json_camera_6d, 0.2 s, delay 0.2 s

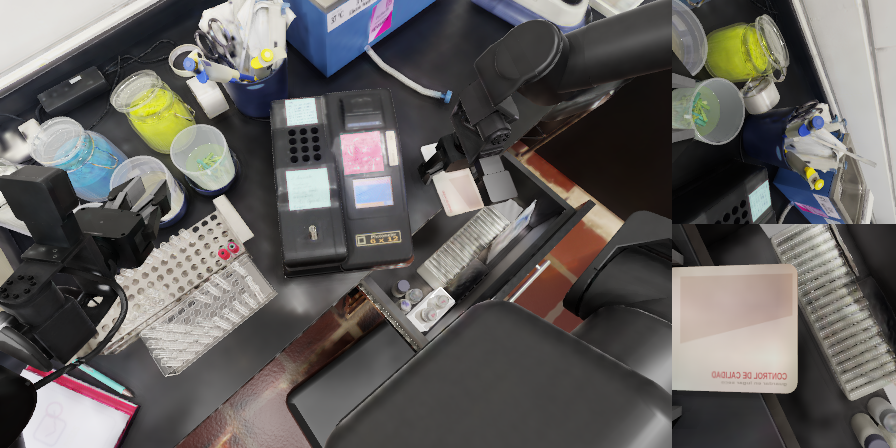R 231 -103 752, 0 32 95, -97 24 -8, 94. L -264 -47 512, 10 -66 75, 99 11 -4, 31. Camera 674, 0 -32 -95
{"right": {"position": [0.231, -0.103, 0.752], "rotation": [0.257, 0.916, -0.310, -0.966, 0.243, -0.083], "gripper": 0.094}, "left": {"position": [-0.264, -0.047, 0.512], "rotation": [0.053, -0.745, -0.665, 0.994, 0.106, -0.040], "gripper": 0.031}}

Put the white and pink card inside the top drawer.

{"right": {"position": [0.232, -0.104, 0.748], "rotation": [0.254, 0.916, -0.311, -0.967, 0.242, -0.080], "gripper": 0.088}, "left": {"position": [-0.264, -0.047, 0.511], "rotation": [0.054, -0.745, -0.665, 0.994, 0.106, -0.038], "gripper": 0.032}}
